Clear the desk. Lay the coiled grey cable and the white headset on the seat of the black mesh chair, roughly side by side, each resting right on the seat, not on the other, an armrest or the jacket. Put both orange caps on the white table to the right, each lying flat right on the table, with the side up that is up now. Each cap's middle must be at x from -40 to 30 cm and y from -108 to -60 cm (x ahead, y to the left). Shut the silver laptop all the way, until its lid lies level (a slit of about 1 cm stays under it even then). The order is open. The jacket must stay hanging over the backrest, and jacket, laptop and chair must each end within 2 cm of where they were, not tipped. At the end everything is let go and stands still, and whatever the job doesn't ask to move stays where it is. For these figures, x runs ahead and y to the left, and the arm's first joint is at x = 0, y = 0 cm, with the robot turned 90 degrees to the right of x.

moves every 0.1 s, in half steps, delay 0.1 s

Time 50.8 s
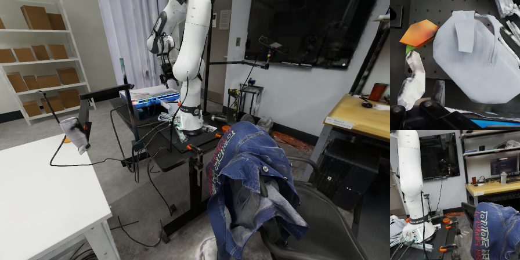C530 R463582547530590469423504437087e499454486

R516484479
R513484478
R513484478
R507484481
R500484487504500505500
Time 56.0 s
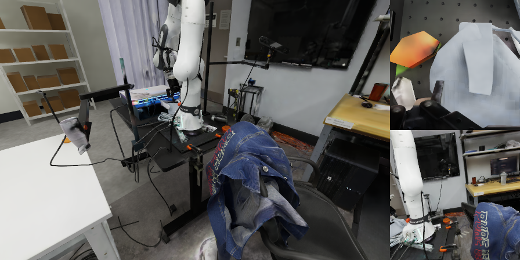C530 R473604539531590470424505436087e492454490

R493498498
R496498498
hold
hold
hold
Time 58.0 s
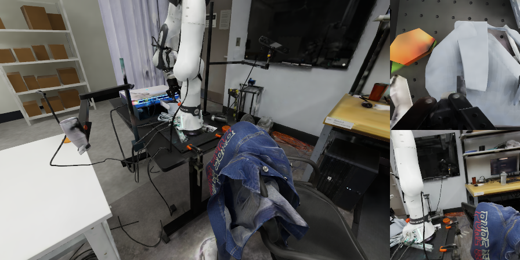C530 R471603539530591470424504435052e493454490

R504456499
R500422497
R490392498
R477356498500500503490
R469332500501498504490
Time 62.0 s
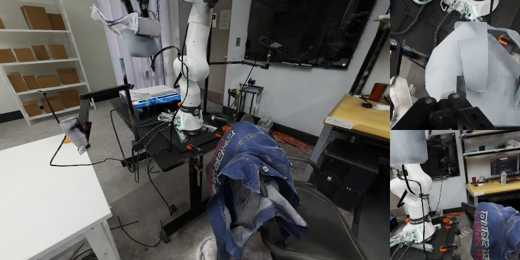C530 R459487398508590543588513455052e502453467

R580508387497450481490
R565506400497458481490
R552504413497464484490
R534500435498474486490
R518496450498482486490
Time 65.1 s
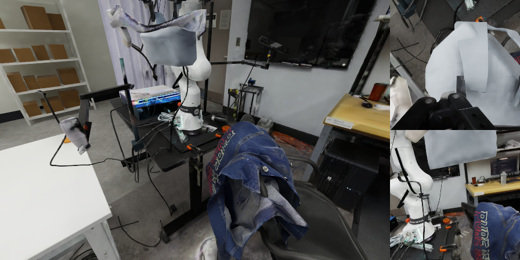C530 R481492371499592538600501502052e494455455

R581566394494448490490e487520435
R591574388494444492490e496524427
R607580385492440494490e508528420
R625584385493436495490e521532417
R643588391493434495490e535536415
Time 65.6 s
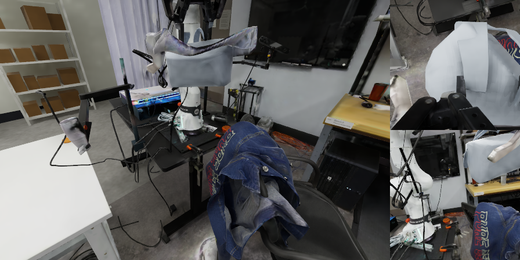C530 R500504355494595532593494536052e494457447

R658590399493432498490e549540416
R673596407493430501490e563542420
R687600420491428505490e578546425
R698602433491426508490e592548435
R707602450491424508490e601552446
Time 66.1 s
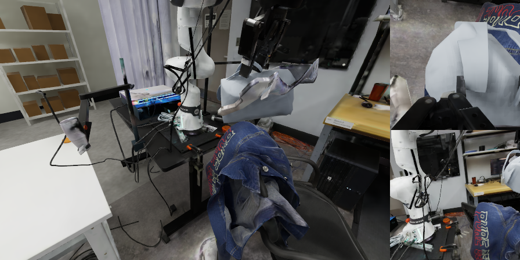C530 R533520342485596523568494573052e503462437

R711600464491424511490e611554458
R713598481489424512490e616554472
R710594494486424514490e619556485
R708590509485426516490e619554501
R700582522485428516490e617554514
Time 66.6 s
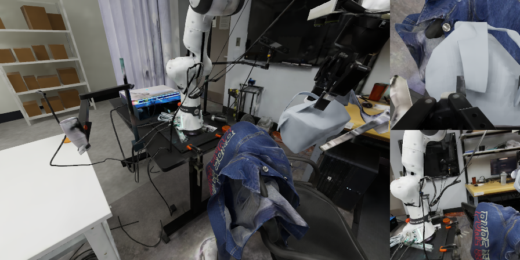C530 R574538342475596507526500597052e522469434

R690574532483430517490e612554523
R680566538482434516490e605552531
R667560542482438516490e595550537
R651552545480442514490e586548539
R633546542480448514490e576544540
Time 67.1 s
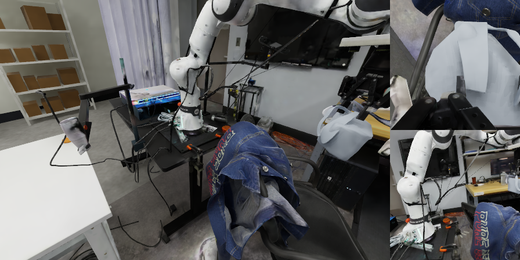C530 R610550353470595488484508598052e539476440

R615538536482454513490e566540538
R593530529483460511490e556536531
R572524517485468510490e545532525
R549518503487478509490e534528515
R528514489488486508490e526524506
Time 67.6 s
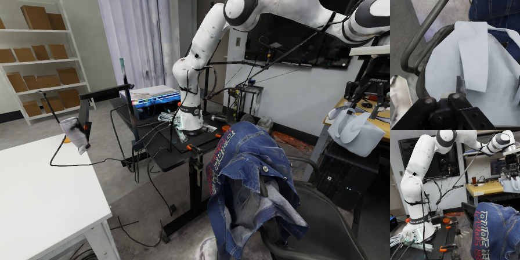C530 R629555364471592475460512591052e548480447

R516512481490492506490
R510510478491494505490
R512510480492494506490
R513512484492494506490
R514512486492494506490
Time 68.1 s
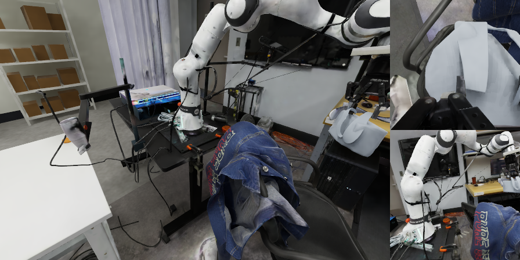C530 R630555364471592473457513589052e550480448

R514514488494496505490
R509510492495498504490
R506504495
R500498497
R497494500
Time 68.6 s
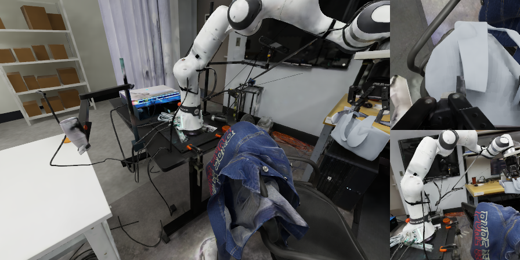C530 R632557362470590469455515588052e552483448

R496494501
R494496502
R494498505
R494498505
R494500505
R494498505
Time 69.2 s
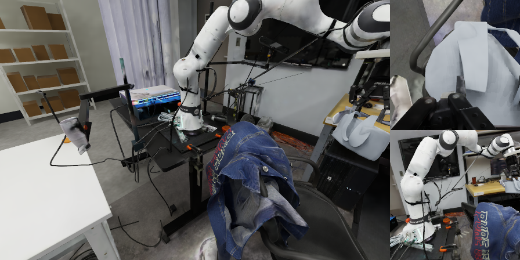C530 R632557362470590469455515588052e552483448

R497498505
R497498505
R498498504
R500522497499496498490
R502546490496492498490
R506582482492486497490
R508610475492482497490
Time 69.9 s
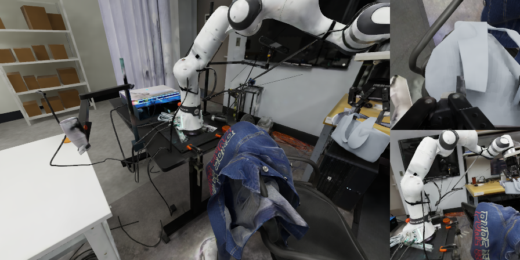C530 R632559361470590468454516587052e552484448

R507638471490480495490
R508656467489480496490
R510674462488478495490
R512684458488480495490
R512690456486482493490
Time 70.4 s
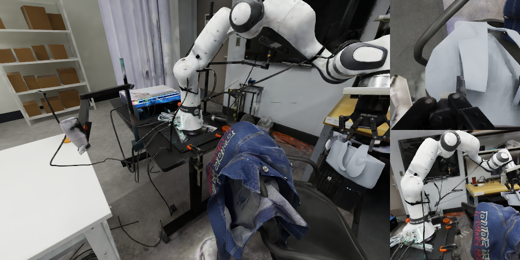C530 R633584357477588459442521579052e555487447

R512690456488484492490
R513688457488484492490
R513688457491486492490
R513686460491488492490
R516686460491490492490
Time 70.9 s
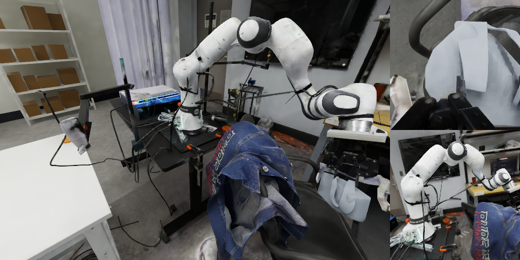C530 R634619352484586452434527570052e562502443

R519684460491490492490
R522682461491492492490
R521670463492494491490
R521658466492496491490
R519640470492498491490
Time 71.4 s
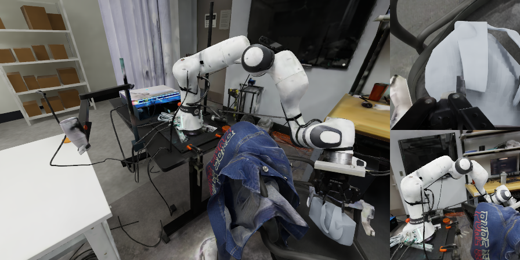C530 R635651349488585449429529565052e566525438

R518624472494498492490
R516604476495500491490
R513590478495502491490
R509570479496504493490
R506556482498504494490
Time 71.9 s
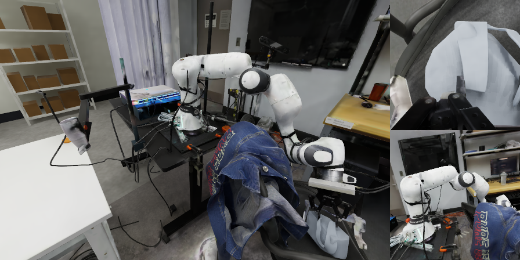C530 R636670347491584447428531562052e565545436

R503538485498504494490
R502526487499506493490
R498520488500506494490
R495516491500506494490
R492516491502506496536
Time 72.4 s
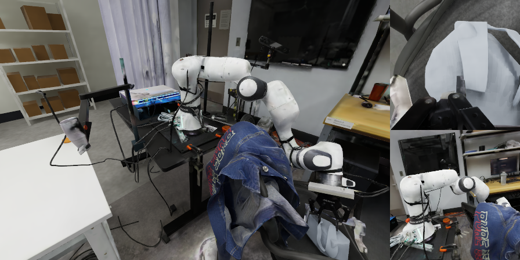C530 R638674346492583445428532561052e563552435

R491518492502506496536
R492518494502506496536
R496516498502504496530
R494518505502504499517
R495518510
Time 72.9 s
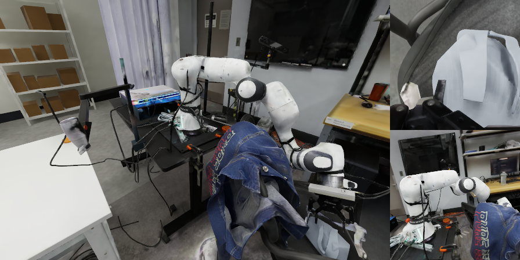C530 R637674344492583445430534562086e562554434

R498514510
R498506507
hold
R500496503
R501496502
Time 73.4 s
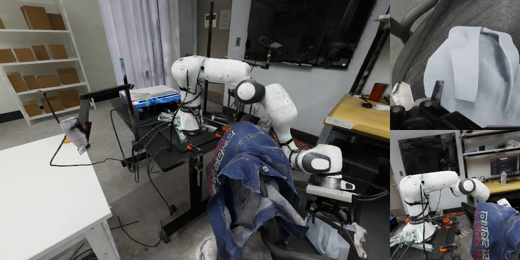C530 R637677345492584446430534563087e562555434

R500496503
R500496503
hold
hold
hold
hold
R497498500
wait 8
R499480511
R501462523
R506432537502502499500
R506408550504502499500
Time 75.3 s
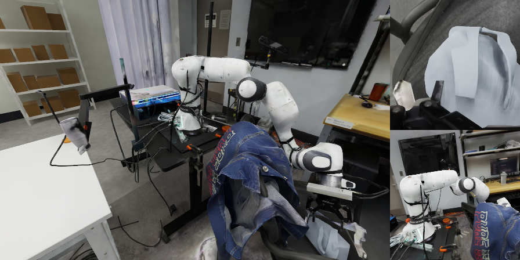C530 R637674346491584446430533564087e563551435

R502380558507506499500
R496358564510510499500
R492338567514518498500
R486326570518524500500
R483318567523528499500
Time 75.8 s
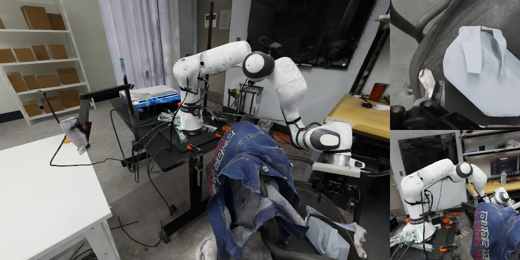C530 R640651354488586450435532569087e568527441

R485314560526530496500
R486314551527530495500
R487316543529530494500
R481320542529530491500
R477324544528530489500
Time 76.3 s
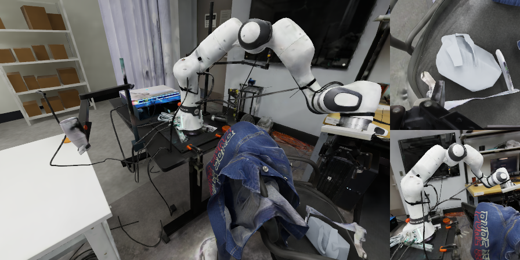C530 R637615365480592466454521586087e561499445

R467330554525526489500
R459336563522524489500
R448344578518522487500
R441350587515522490500
R428358598512520490500
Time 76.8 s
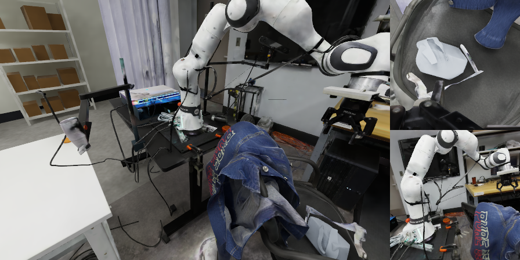C530 R630583377480597485472509595087e547478449

R422366606509518489500
R416376614508516491500
R410384619505514490500
R405396626503512492500
R402404628503512492500
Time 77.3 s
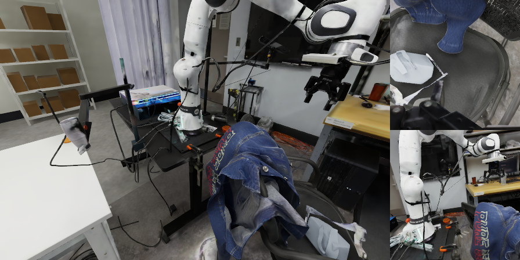C530 R614560399481598494483502599087e525461459

R399424634502514493500
R397440635500516494500
R398474637499516498500
R400500635497518500500
R409540628497518503500
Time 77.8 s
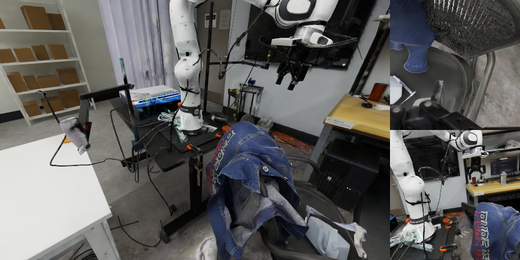C530 R592550427479598500492498600087e499453469

R418570617495518504500
R432594605495518504500
R444610598494516502500
R453616593496514501500
R459618590494514500500
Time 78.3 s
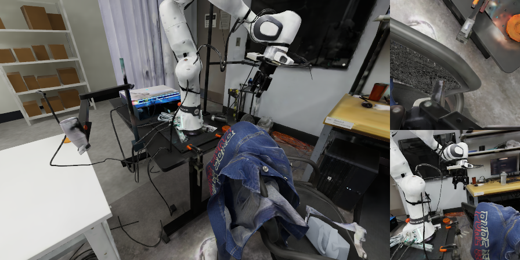C530 R573568452470595503503498600087e486453475

R468614585495512497500
R475610582496510495500
R486600573496506495500
R495596565496504495500
R507584554496504495500
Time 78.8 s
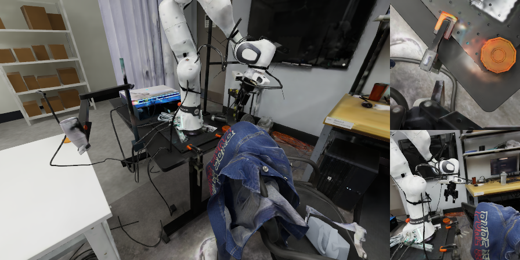C530 R559591470468595504510499600087e487453476

R516578550
R524564540
R530552535
R538532523
R544516515
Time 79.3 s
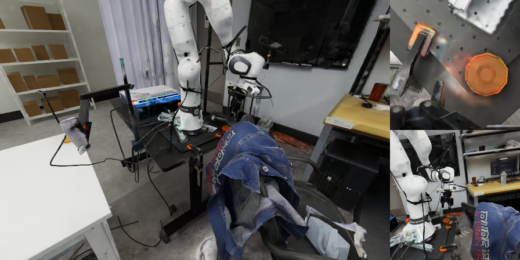C530 R552604478467594503511501599087e495453476

R547506509500500494500
R551502507502500493500
R545500506
R534500506
R518502503
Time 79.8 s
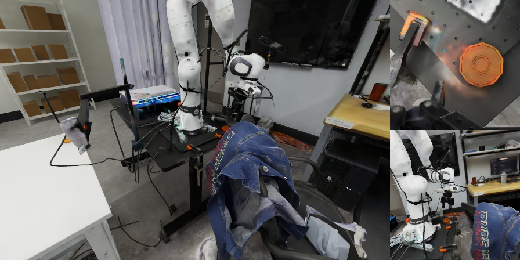C530 R557605479470595504512500599087e498453476

R507504499
hold
R497500497
R496496495
R499496496
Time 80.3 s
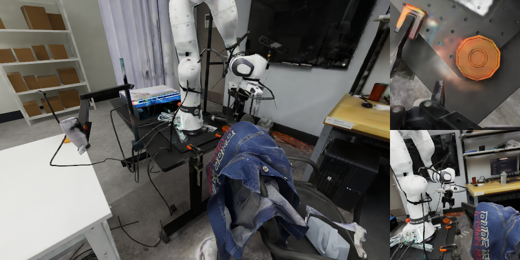C530 R559606480469595504511500599087e502453476

R497496497
R497496497
R497496497
R497496497
R497496500
R497496500
R487524500499502498500
R477552501499506498500
R477556501499506498500
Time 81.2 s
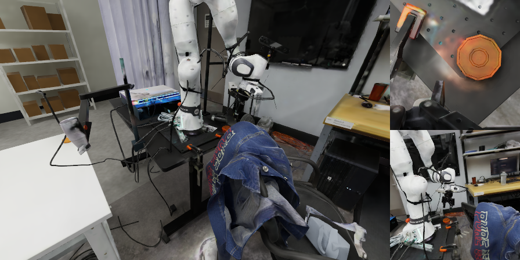C530 R558607480470595504512500599087e503453476

R473570502500508503500
R475574505498508504500
R478576505500506506500
R481570506500506506500
R482562507500506506500
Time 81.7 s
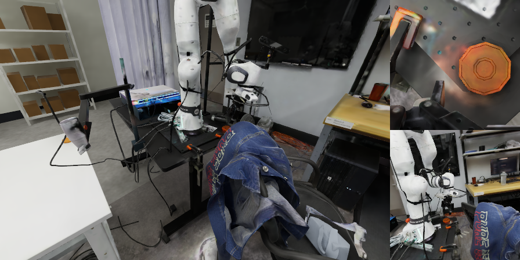C530 R554617480471596505514500599087e510454475

R485552507500506503500
R490544506
R490538506
R488536505
R488534505
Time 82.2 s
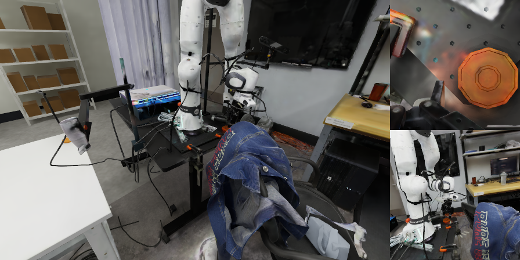C530 R553623480471596505516499599087e520457475

R487534503
R488532505
R488526505
R491522505
R493516504
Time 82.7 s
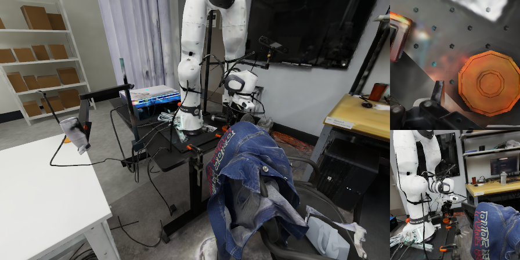C530 R552626480471596505516499599087e524458475

R494514502
R495514504
R495514504
R495514504
R495510504
R500506503
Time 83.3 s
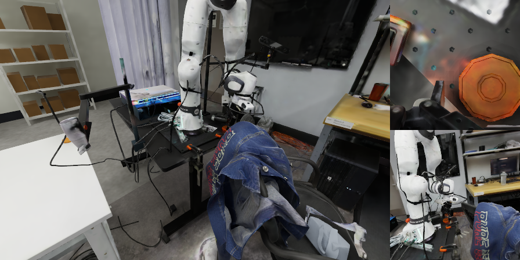C530 R551628480471595505517500599087e526459474

R503502503
R505500503
R504498502
hold
hold
